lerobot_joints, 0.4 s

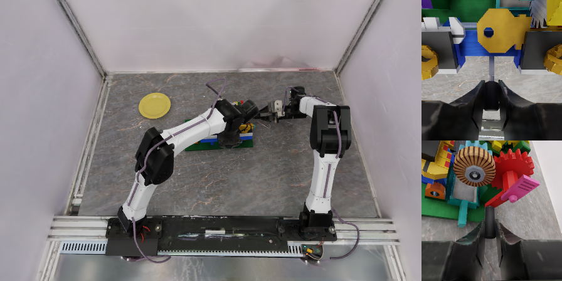R joints -2 132 88 -37 -78 -107, 454 -153 60, 5 98 -19, 89 4 45, 15. L joints -52 124 111 -67 -16 -54, 295 -31 99, 32 3 -95, 8 -100 -1, 20. Camera -160 0 962, 48 4 -88, 2 -100 -3
{"right_j1.pos": -1.7, "right_j2.pos": 131.6, "right_j3.pos": 88.4, "right_j4.pos": -36.8, "right_j5.pos": -78.5, "right_j6.pos": -107.4, "right_grip.pos": 18, "left_j1.pos": -51.5, "left_j2.pos": 124.2, "left_j3.pos": 111.2, "left_j4.pos": -66.5, "left_j5.pos": -16.1, "left_j6.pos": -54.3, "left_grip.pos": 23}

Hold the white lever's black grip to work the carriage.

{"right_j1.pos": -2.0, "right_j2.pos": 120.8, "right_j3.pos": 77.2, "right_j4.pos": -35.7, "right_j5.pos": -78.7, "right_j6.pos": -108.0, "right_grip.pos": 0, "left_j1.pos": -50.0, "left_j2.pos": 125.6, "left_j3.pos": 114.7, "left_j4.pos": -67.8, "left_j5.pos": -13.8, "left_j6.pos": -53.1, "left_grip.pos": 0}
